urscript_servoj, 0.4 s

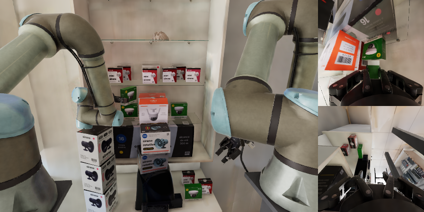R joints 53 -38 115 -141 -60 -134, 489 -343 341, 0 63 -78, -100 0 0, 70. L joints 78 -30 98 -231 -115 8, 760 161 589, 76 -59 -28, 62 79 0, 30. Camera -329 33 856, 96 -7 -27, -7 -100 0
servoj([0.9185, -0.6613, 2.0021, -2.4695, -1.0501, -2.3354]) # right
rq_move(50) # right
servoj([1.3580, -0.5273, 1.7114, -4.0235, -2.0128, 0.1391]) # left
rq_move(169) # left

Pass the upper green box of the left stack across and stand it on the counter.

servoj([0.9595, -0.9952, 2.1264, -2.2846, -1.0326, -2.2919]) # right
rq_move(51) # right
servoj([1.3595, -0.5402, 1.7192, -4.0181, -2.0143, 0.1396]) # left
rq_move(254) # left
